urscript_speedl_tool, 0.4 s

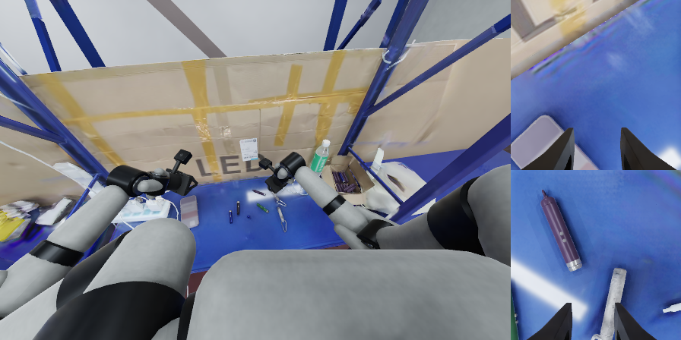R 71 578 449, -25 92 29, 74 -1 67, 24. L -245 477 395, 28 77 58, 91 -1 -42, 27. Base. Camera 652, 0 72 70, 100 1 0

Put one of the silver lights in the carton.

speedl(in_tool([-0.062, 0.037, -0.030, -0.08, 0.01, 0.36]), a=5) # right
rq_move(183) # right
speedl(in_tool([0.000, 0.000, 0.000, 0.00, 0.00, 0.00]), a=5) # left
rq_move(182) # left
set_base([0.000, 0.000, 0.000])
